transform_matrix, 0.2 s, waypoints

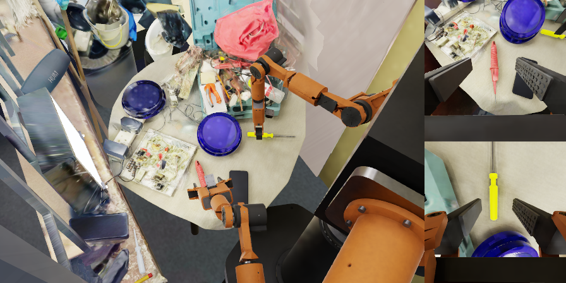R 396 -272 47, -11 -7 -99, -54 84 0, 53. L 403 41 124, 50 -40 -77, -62 -79 1, 71. Camera 97 430 1202, 31 -42 -86, -81 -59 0
right matrix: -0.836 -0.538 -0.107 0.396 -0.534 0.843 -0.065 -0.272 0.125 0.002 -0.992 0.047; gripper: 0.053
left matrix: 0.609 -0.619 0.496 0.403 -0.470 -0.785 -0.403 0.041 0.639 0.013 -0.769 0.124; gripper: 0.071

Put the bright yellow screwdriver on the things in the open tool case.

right matrix: -0.835 -0.540 -0.109 0.401 -0.536 0.842 -0.064 -0.276 0.126 0.005 -0.992 0.036; gripper: 0.054
left matrix: 0.614 -0.617 0.492 0.402 -0.477 -0.787 -0.391 0.042 0.629 0.005 -0.778 0.121; gripper: 0.073
